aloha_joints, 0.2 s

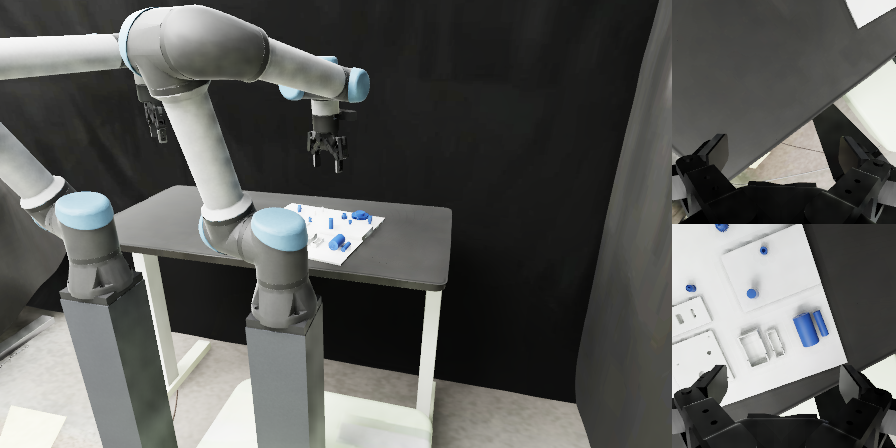R joints -200 -106 120 -105 -90 12, 392 -252 248, 2 -2 -100, -53 -85 0, 85. L joints -204 -118 115 -88 -89 18, 330 253 326, 2 1 -100, -67 -74 -3, 85. Camera -807 -576 585, 90 22 -38, 24 -97 -1
[-3.562, -2.051, 2.006, -1.543, -1.551, 0.310, 1.00, -3.492, -1.852, 2.093, -1.840, -1.577, 0.204, 1.00]

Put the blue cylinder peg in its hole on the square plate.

[-3.562, -2.051, 2.006, -1.543, -1.551, 0.310, 1.00, -3.471, -1.792, 2.110, -1.901, -1.581, 0.175, 1.00]
